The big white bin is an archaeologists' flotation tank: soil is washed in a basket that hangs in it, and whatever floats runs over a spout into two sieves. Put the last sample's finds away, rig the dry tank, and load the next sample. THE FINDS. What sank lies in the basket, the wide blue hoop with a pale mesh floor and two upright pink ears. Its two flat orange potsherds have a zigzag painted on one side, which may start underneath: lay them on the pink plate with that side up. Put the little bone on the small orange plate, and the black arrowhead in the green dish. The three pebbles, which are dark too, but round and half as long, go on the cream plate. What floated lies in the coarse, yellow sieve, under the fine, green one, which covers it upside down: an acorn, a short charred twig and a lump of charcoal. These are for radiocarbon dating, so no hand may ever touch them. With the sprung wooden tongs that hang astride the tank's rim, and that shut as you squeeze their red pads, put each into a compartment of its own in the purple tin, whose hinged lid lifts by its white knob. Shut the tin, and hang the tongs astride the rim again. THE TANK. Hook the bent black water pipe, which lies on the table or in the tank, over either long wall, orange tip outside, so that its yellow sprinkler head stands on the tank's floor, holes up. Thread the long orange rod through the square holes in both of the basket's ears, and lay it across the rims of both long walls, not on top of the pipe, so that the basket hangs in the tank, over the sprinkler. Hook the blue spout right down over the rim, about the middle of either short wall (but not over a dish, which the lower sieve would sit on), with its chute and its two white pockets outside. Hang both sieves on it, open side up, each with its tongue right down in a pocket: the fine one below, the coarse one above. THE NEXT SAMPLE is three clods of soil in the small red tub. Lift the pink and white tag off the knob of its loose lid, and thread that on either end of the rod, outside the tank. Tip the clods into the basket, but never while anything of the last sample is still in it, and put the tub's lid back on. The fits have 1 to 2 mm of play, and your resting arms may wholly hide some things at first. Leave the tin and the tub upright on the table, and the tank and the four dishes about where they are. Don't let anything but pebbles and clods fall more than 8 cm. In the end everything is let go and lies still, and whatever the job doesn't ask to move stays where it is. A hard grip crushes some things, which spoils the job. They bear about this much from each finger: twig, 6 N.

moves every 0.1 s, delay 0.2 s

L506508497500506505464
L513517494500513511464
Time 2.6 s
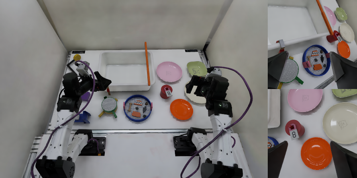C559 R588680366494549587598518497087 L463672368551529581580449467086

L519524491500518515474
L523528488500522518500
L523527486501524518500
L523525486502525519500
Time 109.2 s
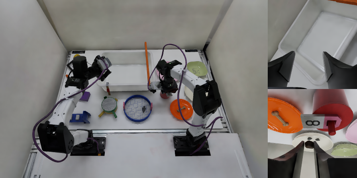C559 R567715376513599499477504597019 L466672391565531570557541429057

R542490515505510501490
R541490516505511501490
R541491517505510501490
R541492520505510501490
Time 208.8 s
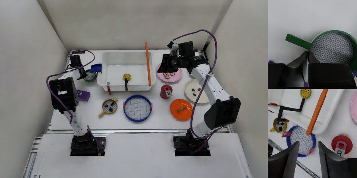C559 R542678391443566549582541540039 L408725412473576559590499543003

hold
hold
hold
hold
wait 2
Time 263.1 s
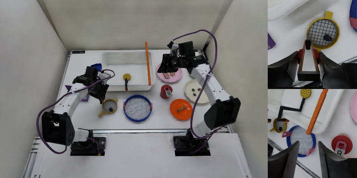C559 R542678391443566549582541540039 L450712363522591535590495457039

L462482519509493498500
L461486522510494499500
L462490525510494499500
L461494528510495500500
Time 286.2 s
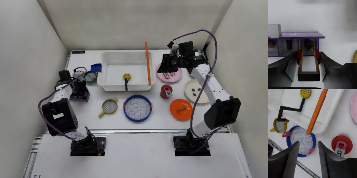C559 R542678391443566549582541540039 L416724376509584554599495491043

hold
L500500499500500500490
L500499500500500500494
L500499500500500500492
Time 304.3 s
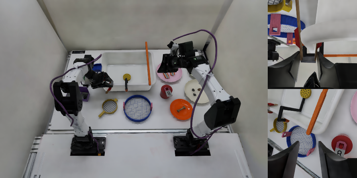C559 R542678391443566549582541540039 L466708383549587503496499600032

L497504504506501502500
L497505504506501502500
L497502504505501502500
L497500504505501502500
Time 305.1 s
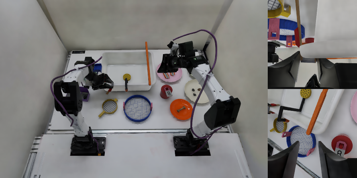C559 R542678391443566549582541540039 L466712383549587504496498600032

L496499504504501502500
L497499504503501502500
L497499503503501502500
L498499502
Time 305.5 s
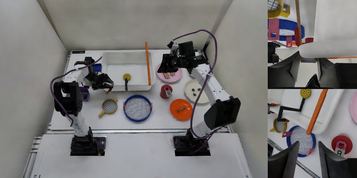C559 R542678391443566549582541540039 L466711383549587505497496600032

L498499502
hold
hold
hold
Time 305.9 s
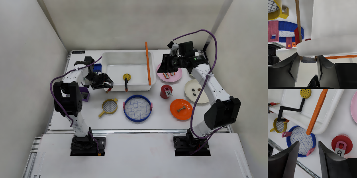C559 R542678391443566549582541540039 L466711384548588507497494600032

L500499501500500500517
L500499501500500500517
L500499501500500500513
hold
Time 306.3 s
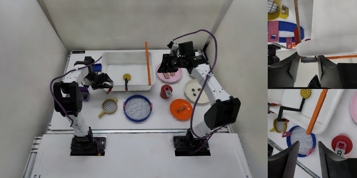C559 R542678391443566549582541540039 L466711384547588507498494600041

hold
hold
hold
L499492499
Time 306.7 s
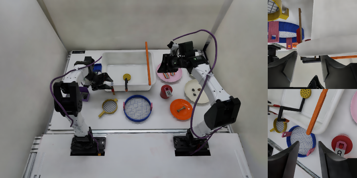C559 R542678391443566549582541540039 L465712384547588507498494600048

L498486499
L497480498
L495477496499500499500
L492477497500503501500
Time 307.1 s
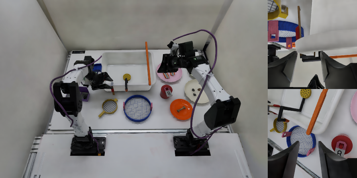C559 R542678391443566549582541540039 L465710384547588507498493600048

L489479499501507502500
L484482502505513505500
L479488504506518508500
L476499503505521510500
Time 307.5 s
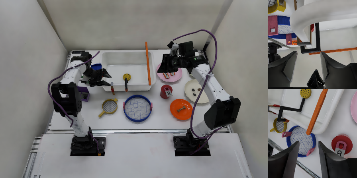C559 R542678391443566549582541540039 L463702386546588510501488599048

L475506501503523511500
L473509498503524512500
L471508498504525512500
L470508498505525512500
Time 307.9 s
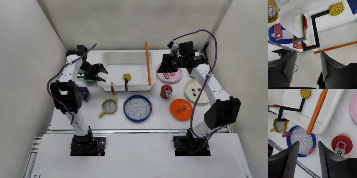C559 R542678391443566549582541540039 L457697390541591512520479596048

L469508498504525511500
L469511497503525511500
L468512497503526511500
L467515496502526511500
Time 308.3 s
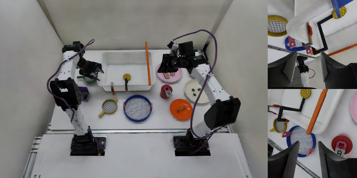C559 R542678391443566549582541540039 L448696391533594512543474586048

L466515496502526511500
L465517496501526511500
L464518496501526511500
L463520496500527511500
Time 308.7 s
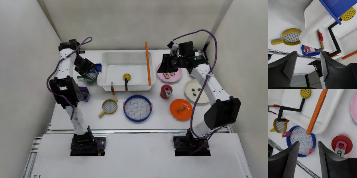C559 R542678391443566549582541540039 L439697391526596510565474572048

L462521496500527511500
L463521497500528511500
L463522497499527510500
L463522498499527510500
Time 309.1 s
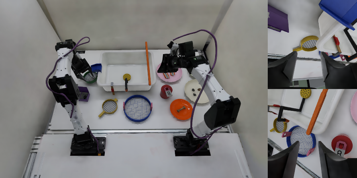C559 R542678391443566549582541540039 L429700391519598508582480553048

L463522499498527510500
L464523500498527510500
L467521503498526509500
L474518503498520507500
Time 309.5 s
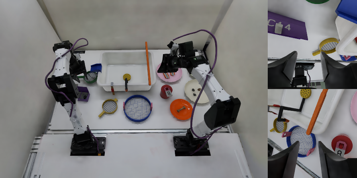C559 R542678391443566549582541540039 L419705390512599505594487531048

L477516505498518507500
L480515505498516506500
L482514506498515506500
L484514506497513505500
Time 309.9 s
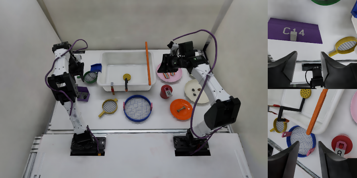C559 R542678391443566549582541540039 L413708390507600502599493512048

L487513505498509503500
L488512505497508503500
L488511504497508503500
L488511505497509504500
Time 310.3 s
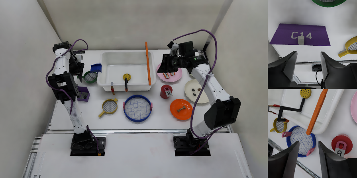C559 R542678391443566549582541540039 L409709391503600501600497500048

L489512503496509503500
L491511501496506503500
L494510500496504502500
L496510498496502501500
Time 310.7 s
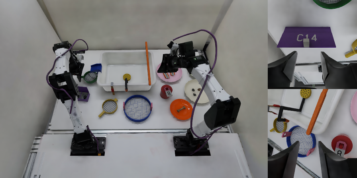C559 R542678391443566549582541540039 L407710393500600501600500492048

L497509498496501500500
L498509498496500500500
L498509498496500500500
L498509498496500500500
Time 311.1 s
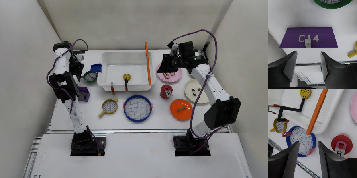C559 R542678391443566549582541540039 L406710393499600501599501489048

L499505498
hold
hold
hold
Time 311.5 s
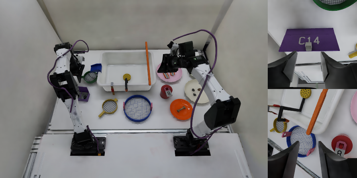C559 R542678391443566549582541540039 L406713393500600498599500489048

hold
hold
L499506497497499500494
L498511495495499501494
L498515493492498501488
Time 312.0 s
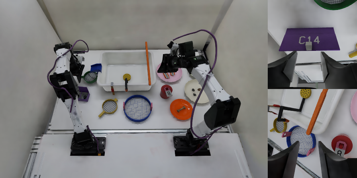C559 R542678391443566549582541540039 L405713393499600498599500489047

L498516494492499501491
L499515494494499501494
L500512495497498500500
L501510496
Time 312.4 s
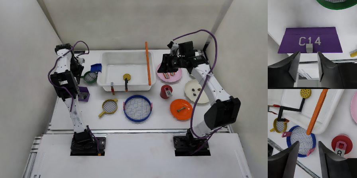C559 R542678391443566549582541540039 L405716392499600492599500489035

L501513495
L501513496
L501510498
L501505500
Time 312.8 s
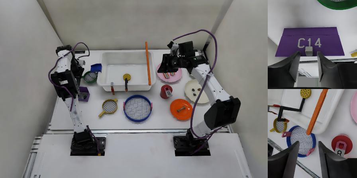C559 R542678391443566549582541540039 L405719390499599488599500489034

L501502500
hold
hold
L502500498
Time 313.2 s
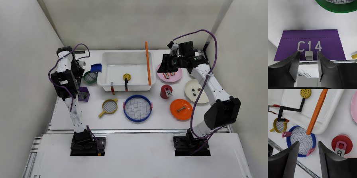C559 R542678391443566549582541540039 L405721390499599488599500489034

L501498499
L501495500
L500494501
L500494501
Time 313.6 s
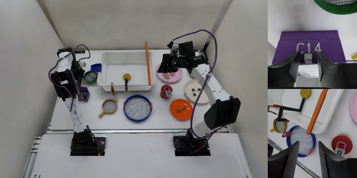C559 R542678391443566549582541540039 L405723389499599488599499490034

L500497500
hold
hold
hold
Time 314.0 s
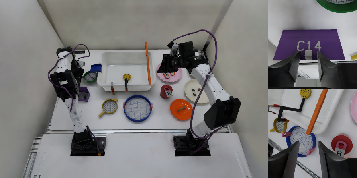C559 R542678391443566549582541540039 L405721390499599490600500491034

L500501500499501500466
L500501500499501500466
L500501500499501500479
L500502501499501500487
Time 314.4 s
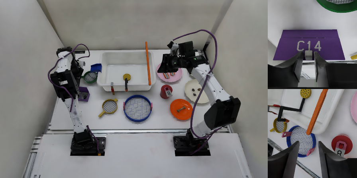C559 R542678391443566549582541540039 L405721390499599490600500491018

L500502501500501500487
L500501501500501500487
L500499498507501499490
L500497494515501498490
L499496490522501498490
L498496491526501497490
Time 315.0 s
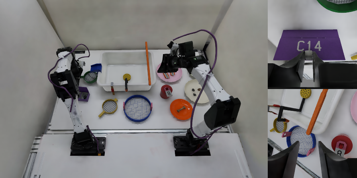C559 R542678391443566549582541540039 L405721389498600492600501491014

L498496498530501497490
L498496504533502496490
L499497507534503496490
L500497508534504496490
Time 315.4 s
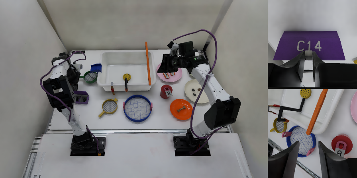C559 R542678391443566549582541540039 L404720381500599512600501492014

L500498509534505496490
L500499509535506496490
L500500510535507496490
L501501510535507496490
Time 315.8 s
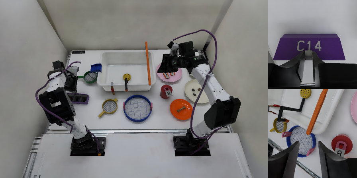C559 R542678391443566549582541540039 L404720378502592539600501493014

L501502512535508496490
L501503511535508496490
L502505510534508496490
L504505508534508496490
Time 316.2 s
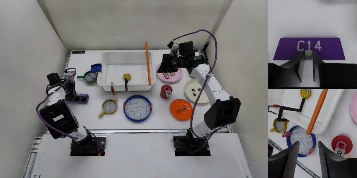C559 R542678391443566549582541540039 L403721375505577564600501492014

L505506506533508496490
L506507503532508496490
L506507501530507496490
L506506501526506496490
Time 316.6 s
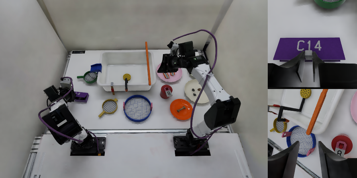C559 R542678391443566549582541540039 L402723375509553584599501489014

L506505501523505497490
L506505499520503497490
L506505498519503497490
L506505497518502497490
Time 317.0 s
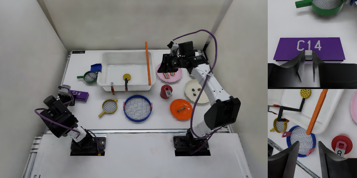C559 R542678391443566549582541540039 L402725375513530595599501486014

L507503497513502498490
L507500497508501498490
L507497497504501499490
L506498498
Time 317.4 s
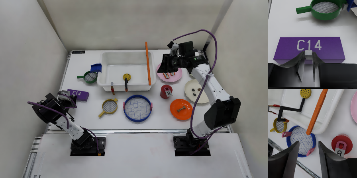C559 R542678391443566549582541540039 L402727375514514598599501486014

L505498498
L505498498
L505498499
L504498499
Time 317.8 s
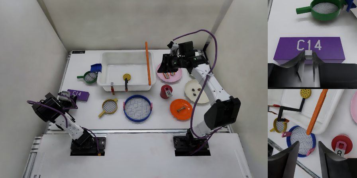C559 R542678391443566549582541540039 L402728374514513598599500486014

L503498500
L502498500
L502498500
L501498500
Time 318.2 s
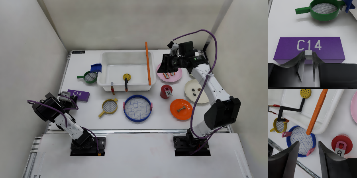C559 R542678391443566549582541540039 L403727374514512598599500486014

L501498501
L501499500
hold
hold
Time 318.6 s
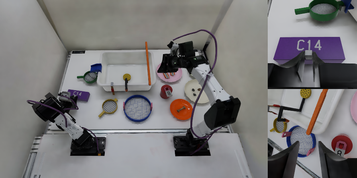C559 R542678391443566549582541540039 L403727374514512598599499486014

hold
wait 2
L499499501500500501516
L499499501500500501516
L499499501500500501515
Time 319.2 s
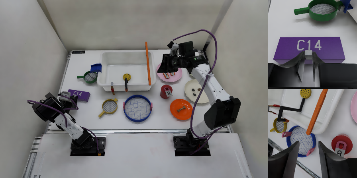C559 R542678391443566549582541540039 L403727374515511598599499485014

L498500501
L497500501
L497500501
L498500501
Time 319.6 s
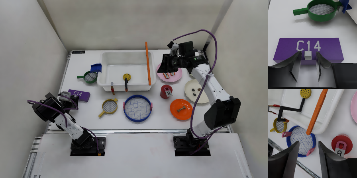C559 R542678391443566549582541540039 L404727374516511598599500484029

L498495499
L498491498
L498488497
L499489496
L498493503494495493500
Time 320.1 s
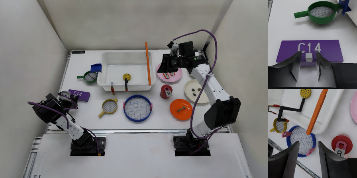C559 R542678391443566549582541540039 L403724374516510598599502484029

L495495510490490488500
L496496515486486485500
L498498517484483483500
L504505510481479480500
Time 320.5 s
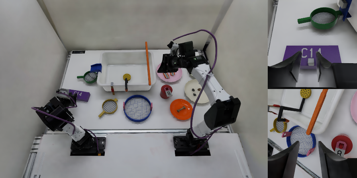C559 R542678391443566549582541540039 L403717375513511599599502487029

L507510503479477479500
L510512496478475479500
L510511493477473481500
L512513488477473482500
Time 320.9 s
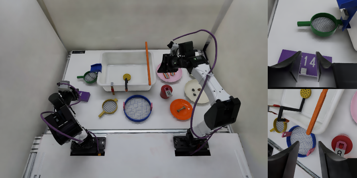C559 R542678391443566549582541540039 L407713380502521598599490500029

L513515483477473482500
L514518475477472483500
L516519471477472484500
L518518465478472486500
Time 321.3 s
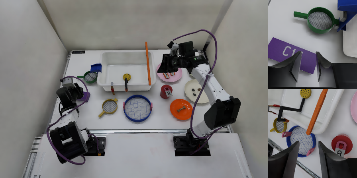C559 R542678391443566549582541540039 L414712378489537592596479520029

L519518462479472487500
L509516468483476491500
L509516467483476491500
L510515465483476492500
